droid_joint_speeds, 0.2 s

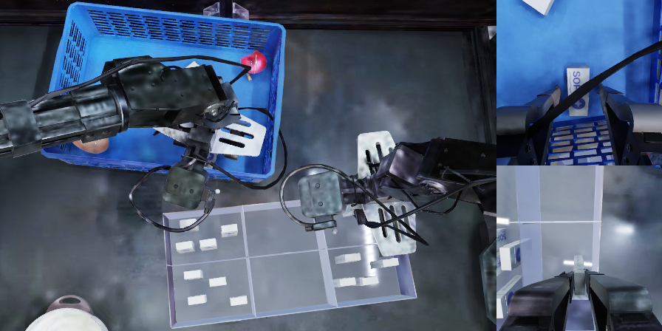R joints -24 -4 40 5 47 -33, 109 -182 68, -1 12 -99, 99 12 1, 8. L joints 26 35 -9 -1 63 130, 211 22 22, -1 0 -100, -27 -96 0, 39. Camera 1 0 729, 24 -4 -97, -1 -100 4

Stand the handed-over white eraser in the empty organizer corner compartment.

[0.00, 0.02, 0.04, 0.00, -0.06, 0.00, 1.00, 0.00, 0.01, 0.02, 0.00, -0.03, 0.00, 0.35]
